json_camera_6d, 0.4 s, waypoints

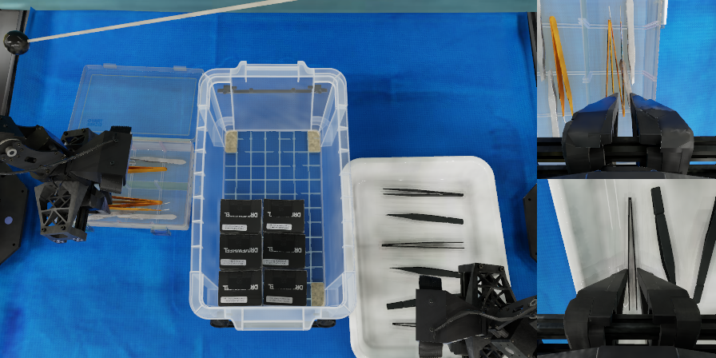R 250 204 718, -21 29 94, 9 -95 31, 8. L -236 38 763, 31 42 85, -3 90 -43, 10. Camera 766, -1 -30 -95
{"right": {"position": [0.250, 0.204, 0.718], "rotation": [-0.973, -0.152, -0.172, 0.093, -0.946, 0.310], "gripper": 0.008}, "left": {"position": [-0.236, 0.038, 0.763], "rotation": [0.949, -0.113, -0.294, -0.027, 0.900, -0.435], "gripper": 0.010}}

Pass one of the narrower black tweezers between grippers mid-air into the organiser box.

{"right": {"position": [0.255, 0.199, 0.716], "rotation": [-0.977, -0.133, -0.165, 0.080, -0.952, 0.295], "gripper": 0.000}, "left": {"position": [-0.239, 0.037, 0.748], "rotation": [0.953, -0.103, -0.285, -0.037, 0.893, -0.448], "gripper": 0.010}}
